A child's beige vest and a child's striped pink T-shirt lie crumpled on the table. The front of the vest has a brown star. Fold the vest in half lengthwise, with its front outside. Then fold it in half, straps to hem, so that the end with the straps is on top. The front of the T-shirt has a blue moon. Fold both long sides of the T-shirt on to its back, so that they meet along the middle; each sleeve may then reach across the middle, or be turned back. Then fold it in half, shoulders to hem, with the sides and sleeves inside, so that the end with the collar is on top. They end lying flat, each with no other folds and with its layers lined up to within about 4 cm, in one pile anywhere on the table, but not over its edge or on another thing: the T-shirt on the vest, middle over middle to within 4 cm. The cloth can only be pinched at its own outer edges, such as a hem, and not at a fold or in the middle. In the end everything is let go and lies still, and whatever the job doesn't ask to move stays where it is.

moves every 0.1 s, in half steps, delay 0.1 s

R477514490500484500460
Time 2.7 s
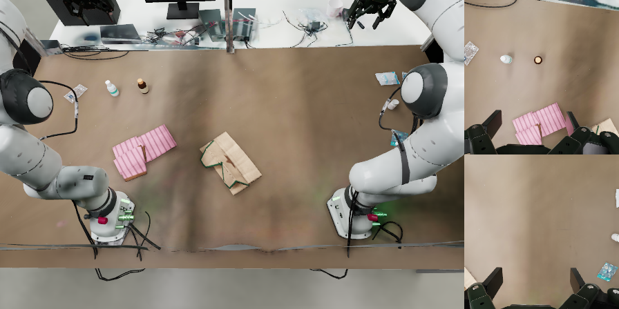C564 R621661462496600495600504505089e627610347 L375652460503600506599497513088e365609339

R455530480502468500460
R436542470502454500460
R429548463504448501475
R431544455506446501491
R436538450508446501500
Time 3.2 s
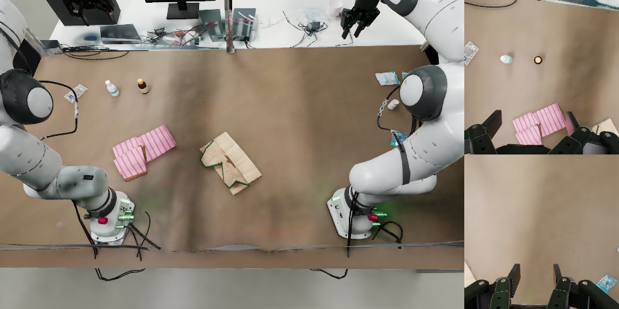C564 R609669460497600493596505529044e625610346 L375652460503600506599497513088e365609339

R440536449508446501500
R440536449508446501500
R440536451506446501500
R439538453506446501500
R439538455506446503500
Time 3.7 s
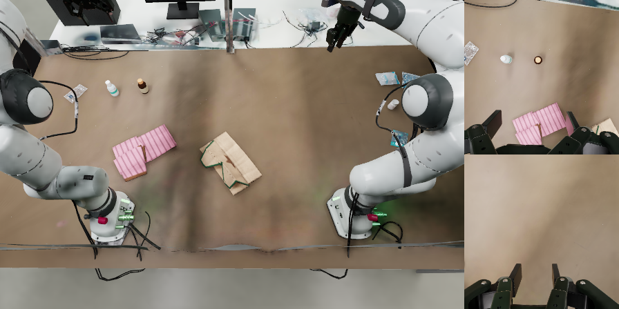C564 R596678453498600494581505559044e624608340 L375652460503600506599497513088e365609339

R439538455508444503500
R439538455508446503500
R439536455508446503500
R437536452506446503500
R435536452506446503500
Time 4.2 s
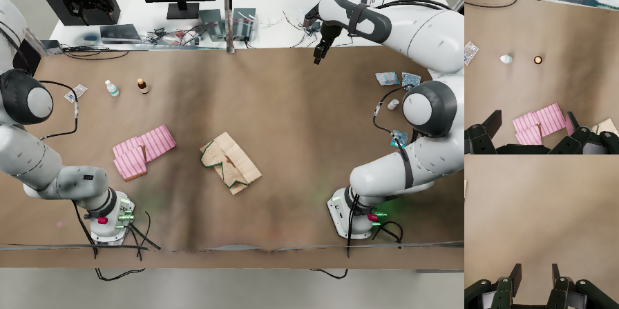C564 R585686448499600495559504581044e622607337 L375652460503600506599497513088e365609339

R435538454506446503500
R435538456506446503500
R435538456505446505500
R435538456505446505500
R435538456505446505500
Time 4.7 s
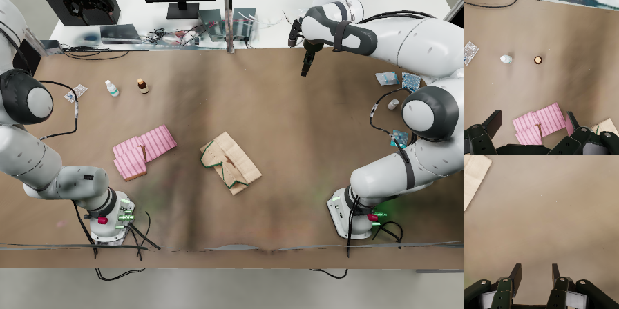C564 R571695441500600496528504596044e620607336 L375652460503600506599497513088e365609339

R434538458506446503500
R434538458506446503500
R434538462504446503500
R435540464504446503500
R437542468504446503500
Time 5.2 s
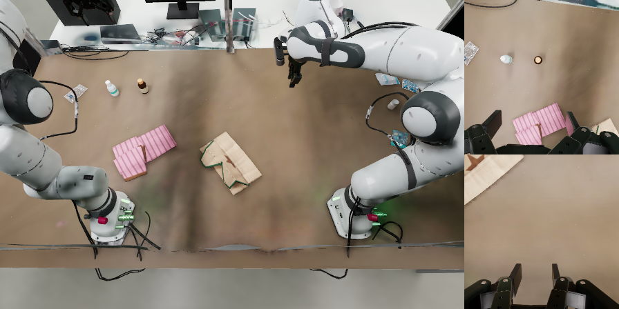C564 R558703433500600498494502600044e618607335 L375652460503600506599497513088e365609339

R436546472504444503500
R434548474502444500500
R433550476502444500500
R433548478502444500500
R434550480504444499500
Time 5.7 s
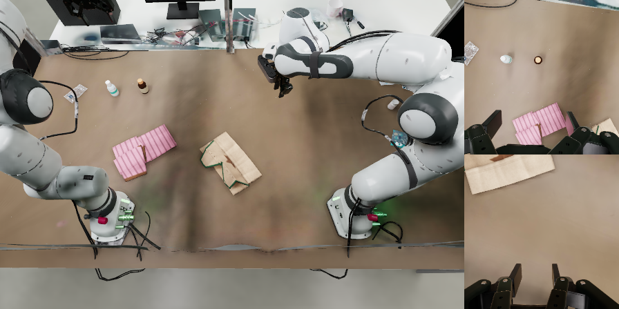C564 R545711426499600498461502592044e616608336 L375652460503600506599497513088e365609339

R434550482504444499500
R432550480504444499500
R432550480504444499500
R431550480504444499500
R428550481504444499500
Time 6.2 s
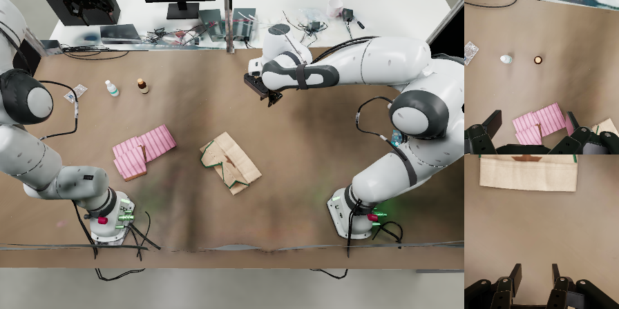C564 R532721419500600499430501571044e611610342 L375652460503600506599497513088e365609339

R426548483504444501500
R424548482504444501500
R424548484504442501500
R422548484502442500500
R422548484502444500500
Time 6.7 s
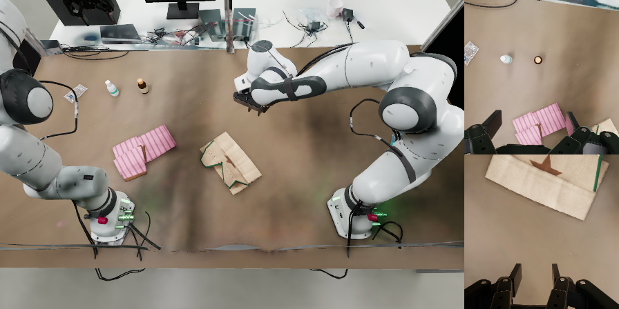C564 R520730413500600500411500546044e606613347 L375652460503600506599497513088e365609339

R419546486502444500500
R419546486502444500500
R419546486502444500500
R420548484502444502500
R420548484502444502500
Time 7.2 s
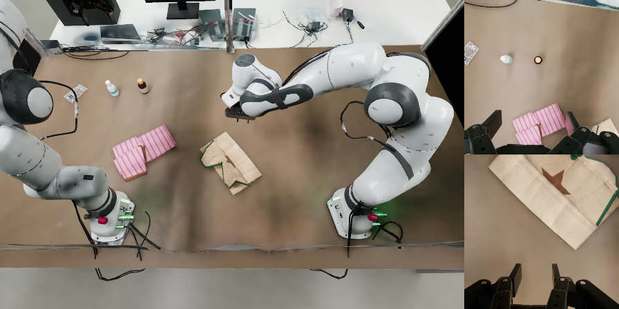C564 R507739406500600500401500510044e599619354 L375652460503600506599497513088e365609339

R420548484502444502500
R420546484502444502500
R418546483502444502500
R416548481500444502500
R420546484500446502500
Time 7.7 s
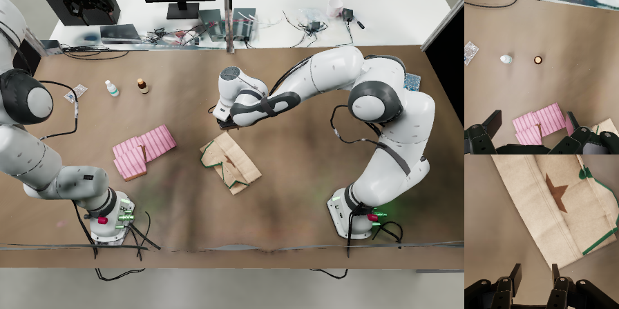C564 R496747401500600500402500480044e592625360 L375652460503600506599497513088e365609339

R425542487500452502500
R437536491502460500500
R454522498502472500500
R462516499502476500500
R467510500502478500500
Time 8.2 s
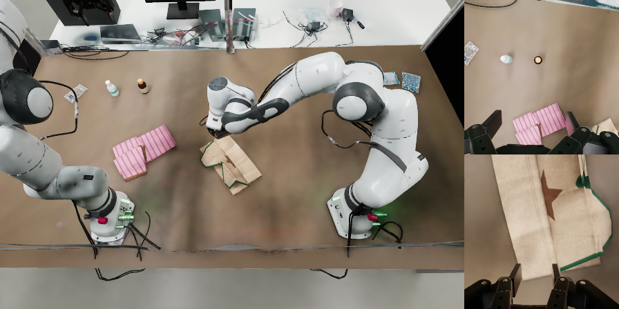C564 R485755397499600500410499456044e585633364 L375652460503600506599497513088e365609339

R472510499502478498500
R472510497500480498500
R474510497500482498500
R476510498500484498500
R478510500500484498500
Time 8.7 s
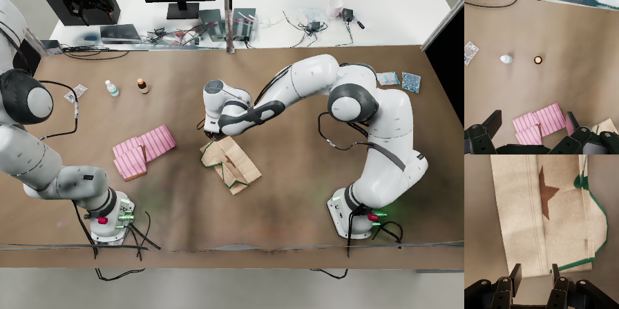C564 R481757396499600500415499447044e583635365 L375652460503600506599497513088e365609339

R480508500500484498500
R486506501502488498500
R489502504502492498500
R491500505502494498500
R493498505502494498500
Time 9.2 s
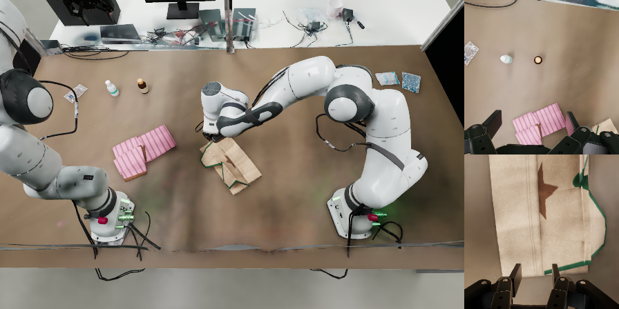C564 R479758395499600500417499444044e582637366 L375652460503600506599497513088e365609339

R493498505500494498500
R493498505500494498500
R493498503
R496500501
hold
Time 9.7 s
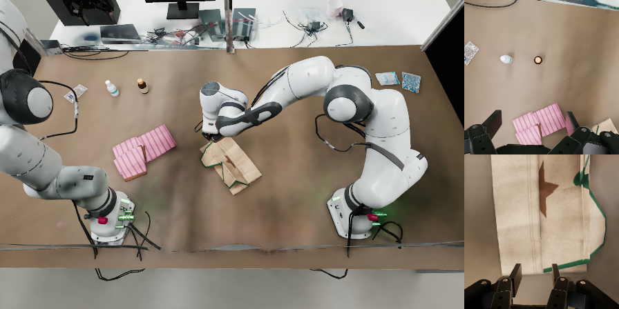C564 R478758396499600500418499442044e581638366 L375652460503600506599497513088e365609339

hold
hold
hold
hold
hold
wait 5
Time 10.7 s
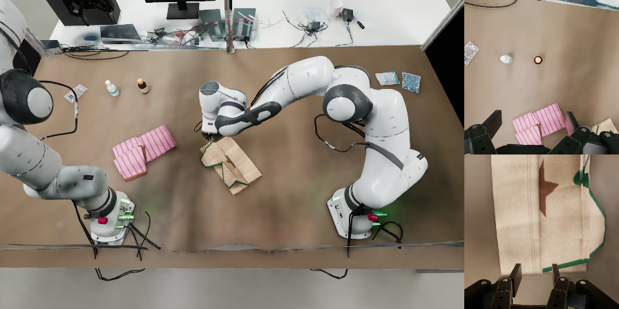C564 R478758396499600500419499442044e581638367 L375652460503600506599497513088e365609339

R504512499495498507481
R506522499489498514481
R507534497486496522482
R507542495481498525500
R504546489484500520500
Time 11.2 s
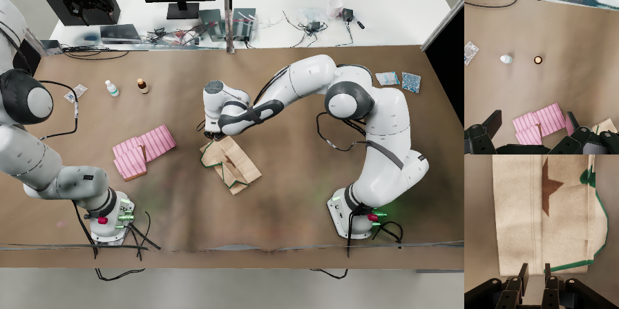C564 R479761397493600496421492439025e583639370 L375652460503600506599497513088e365609339

R500542486487502514500
R493536482490502510500
R489526482493502507500
R490520486495502507500
R490518488497504506500
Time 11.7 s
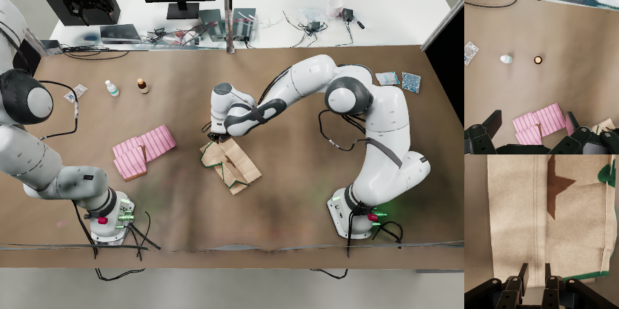C564 R481768397490599492422487439025e585642374 L375652460503600506599497513088e365609339

R492520490497504506500
R493518493497504506500e499510508
R493520495497504506500
R492522497
R492518497
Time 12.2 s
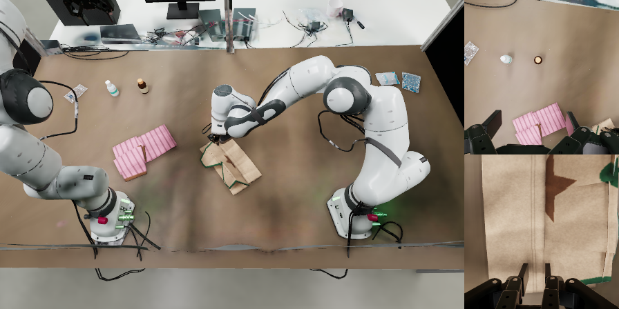C564 R480770396489599491422486440025e585643374 L375652460503600506599497513088e365609339

R492514499
R492510501
R494508501
R494508501
R494508501
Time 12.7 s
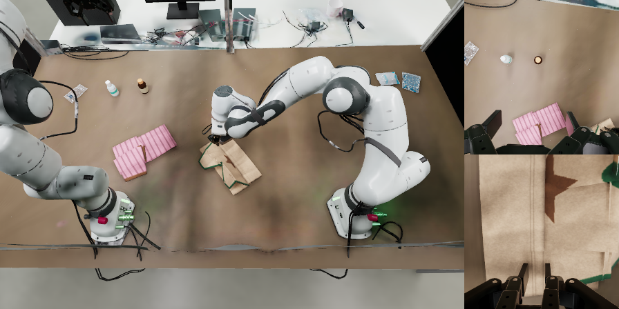C564 R480771395489599490422485440025e585644375 L375652460503600506599497513088e365609339

R494508499
R496506499
R498506498
R498506498
R498506498
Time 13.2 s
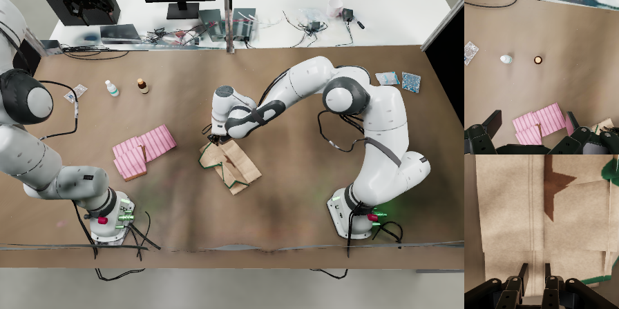C564 R480771396487599490422484440025e585644375 L375652460503600506599497513088e365609339

R500506498
R500506498
R500506498
R500506498
R500506498
R502506498
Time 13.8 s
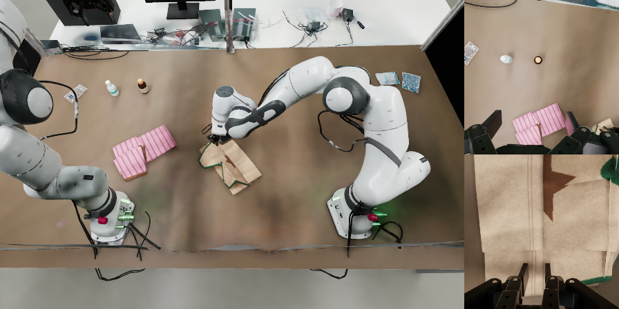C564 R479771396486599490421483441025e585644375 L375652460503600506599497513088e365609339

R502506498
R502506498
R502506498500500498475
R502506498500500498475
R503506496500500498477
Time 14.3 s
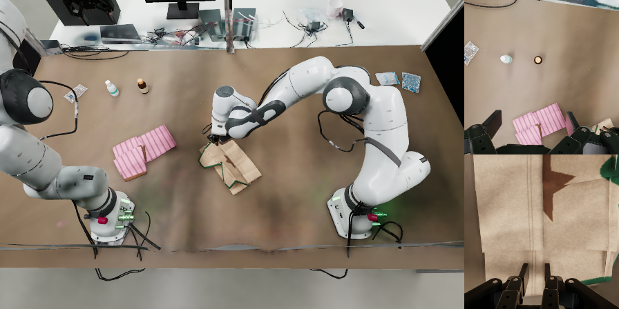C564 R479771395486599490421483441012e585644375 L375652460503600506599497513088e365609339

R506506501501500496489
R506504503501500496489
R506504503500500498489
R506504503
R506504503
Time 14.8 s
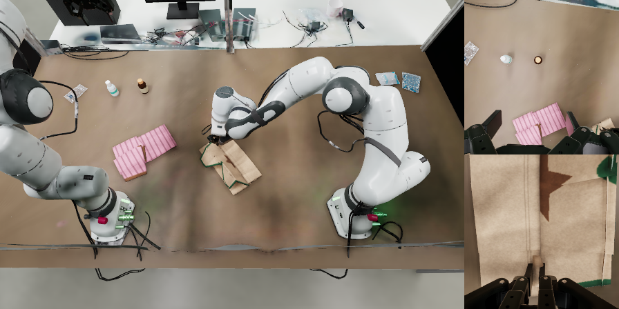C564 R479771395486599490421483441012e585644375 L375652460503600506599497513088e365609339

R506504503
R506504503
R506504503
R506504503
R506504503
R506504503
R506504503
R506504503
R506504503
R506504503
R506504503
R506504503
R506504503
R506504503
R506504503
R526462513503502494490
R549422521506506491490
R570382531508510487490
R587346536509512485490
R573360521508510487490
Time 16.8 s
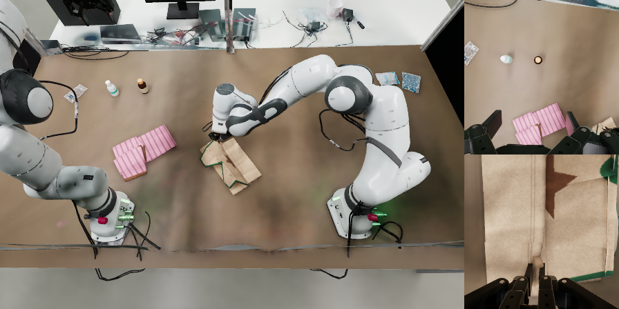C564 R482767399488599492419486443012e587641374 L375652460503600506599497513088e365609339

R579354510506510487490
R581354500504512489490
R567384492502510490490
R549414488501506494490
R534446482
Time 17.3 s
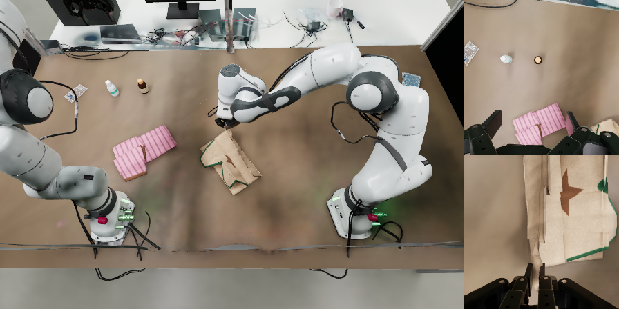C564 R492747405493600498415493447011e595629368 L375652460503600506599497513088e365609339

R523464476
R516470477
R514468480
R513466484
R512470490
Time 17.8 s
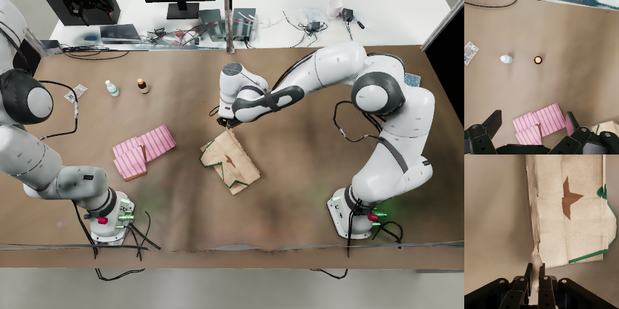C564 R494745404494600497414494449011e597626365 L375652460503600506599497513088e365609339

R509478494
R506490499
hold
R498506502
R495508503
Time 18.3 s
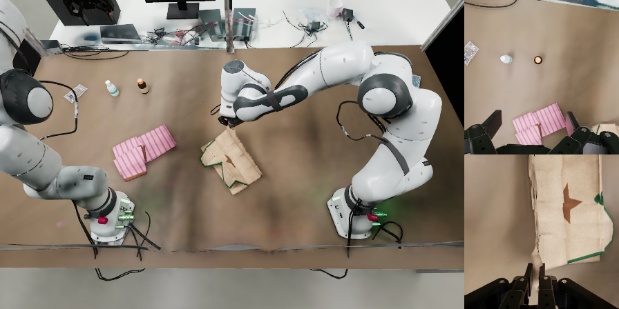C564 R496740402495600498415495448011e598623362 L375652460503600506599497513088e365609339

R493506503
R491506503
R491506503
R491506503
R491506503
R491506503
R491504503
R491504503
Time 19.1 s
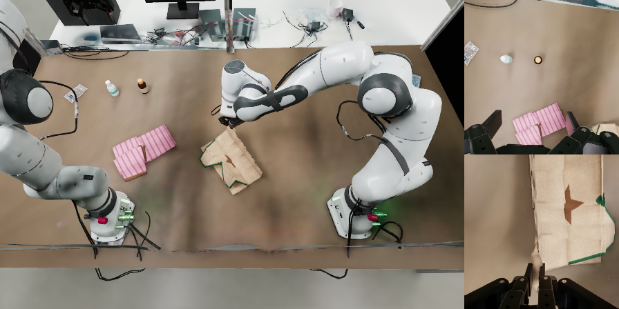C564 R496741402495600497415495448011e599623362 L375652460503600506599497513088e365609339

R491502503
R493500503
R494498501
R496498501
hold
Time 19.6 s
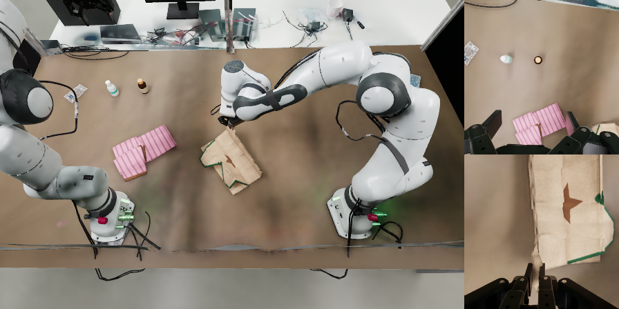C564 R496741403495600497415494448011e598624363 L375652460503600506599497513088e365609339

hold
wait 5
R525462510503506496490
R546422518503510494490
R571386525503516492490
R595358525506518489490
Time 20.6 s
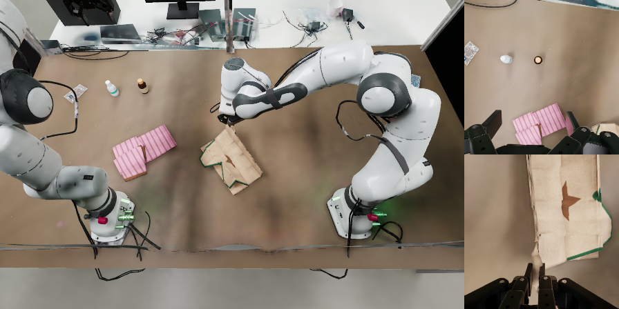C564 R496736405494600497413493451011e600622361 L375652460503600506599497513088e365609339

R583384513506512491490
R591386504506514491490
R598390499504516491490
R611386502504520491490
R621378505504522491490
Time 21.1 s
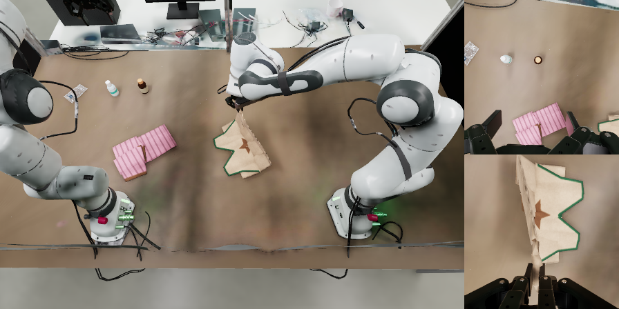C564 R508714410496600498408496460011e607614349 L375652460503600506599497513088e365609339

R625374504503524492490
R628374502503524492490
R628376500503526492490
R628378500503526492490
R624378502503526494490
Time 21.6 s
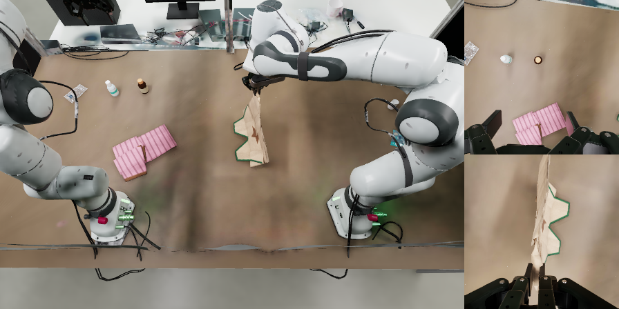C564 R526691414497600499403497474011e613608333 L375652460503600506599497513088e365609339

R622376501501526494490
R621376505501526496490
R619380505501528496490
R621386507500528498490
R623390508498528498490
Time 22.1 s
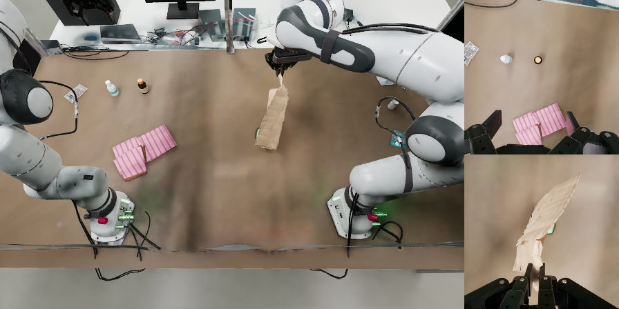C564 R546669418499600501401499490011e617606322 L375652460503600506599497513088e365609339

R625396508498528498490
R626400510498528498490
R630408513498528500490
R632412513498528500490
R622424512498526498490
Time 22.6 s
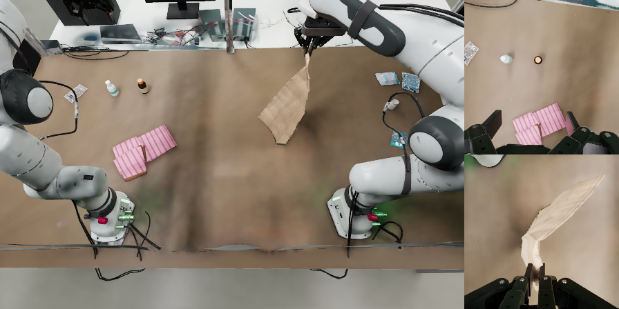C564 R565653424499600502400499505011e619606319 L375652460503600506599497513088e365609339

R610436507498524498490e516498499
R601444506499522496490e518498503
R573462499499516496490
R573464501497516493490
R579462504497516491490
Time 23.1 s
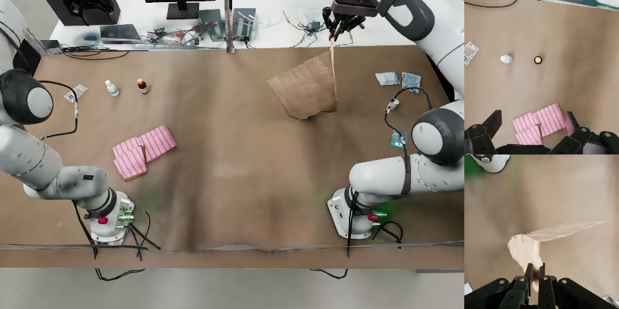C564 R583642428496600501402495518011e622606320 L375652460503600506599497513088e365609339

R590456510498518489490
R576466509497516491490
R579466514497518491490
R584466517497518491490
R596460521495522491490
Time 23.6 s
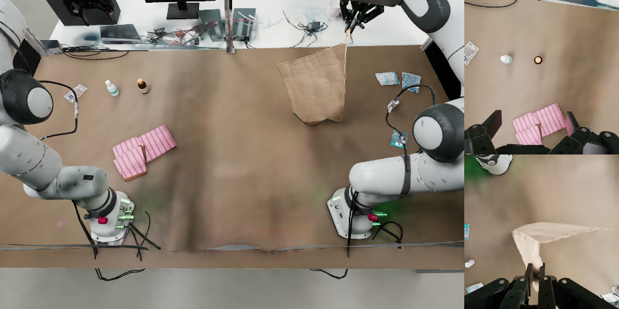C564 R594636430496600502403496525011e623606321 L375652460503600506599497513088e365609339

R578466516495518491490
R583468515495522493490
R589470516495526493490
R601468516495532493490
R581474510497528493490
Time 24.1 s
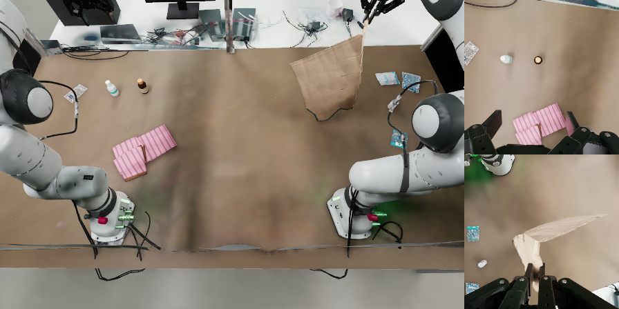C564 R609630434496600502407496536011e625606326 L375652460503600506599497513088e365609339

R581478510495534493490
R586482509495542491490
R580484506495540491490
R586488505495546493490
R593492502495552493490
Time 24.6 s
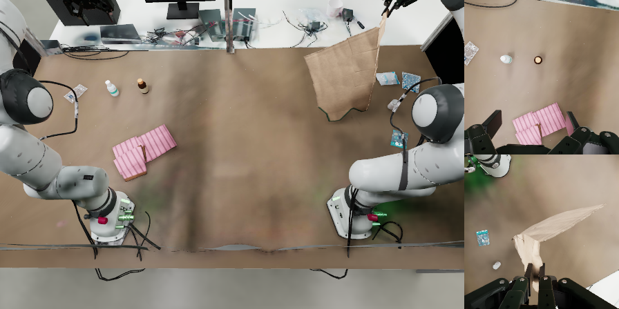C564 R622627437497600503415496552011e626606330 L375652460503600506599497513088e365609339

R601494502495558493490
R607496503495560493490
R609496503495560493490
R607496503493562495490
R577494500493546495490
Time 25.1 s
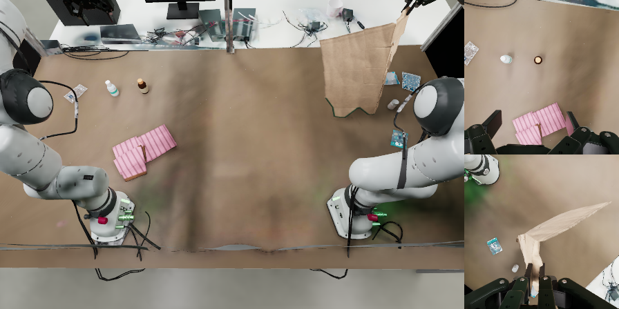C564 R637627439497600503433496574011e628606332 L375652460503600506599497513088e365609339

R571494498493544495490
R565494499495542493490
R565494497495542493490
R552494493495532493490
R548494492495528495490
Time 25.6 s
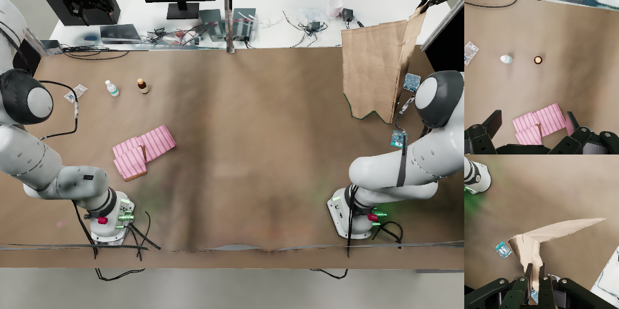C564 R649627441498600503453496588011e631607336 L375652460503600506599497513088e365609339

R544494492495526495490
R542494491495526495490
R540494491495526495490
R536496490493524495490
R534496490493522495490
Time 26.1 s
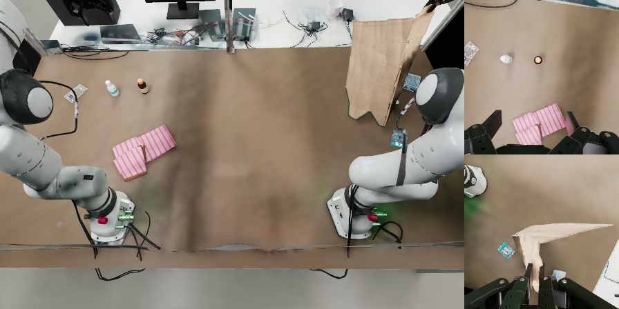C564 R654627442498600503460496592011e632607338 L375652460503600506599497513088e365609339

R534496490493522495490
R534494490495522495490
R530494489495518493490
R522494488495516493490
R519494487495512495490
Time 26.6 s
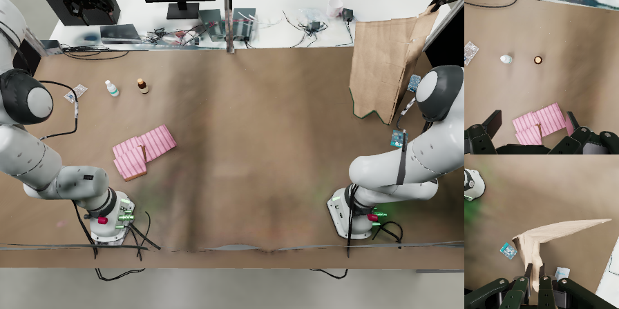C564 R657627442498600503466497594011e633608339 L375652460503600506599497513088e365609339

R517496487495512495490
R517496487495512495490
R517496487495512495490
R514496488495510495490
R509498494496506497490
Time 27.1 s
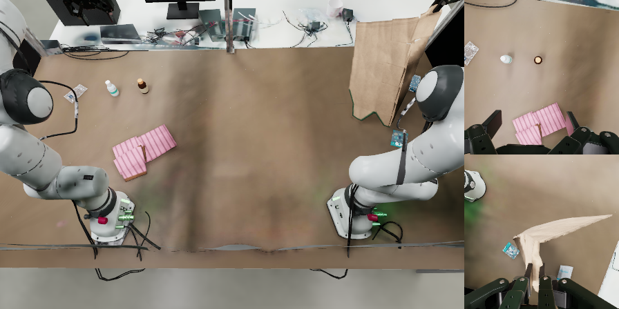C564 R659626441499600502470498595011e633608339 L375652460503600506599497513088e365609339

hold
hold
hold
hold
hold
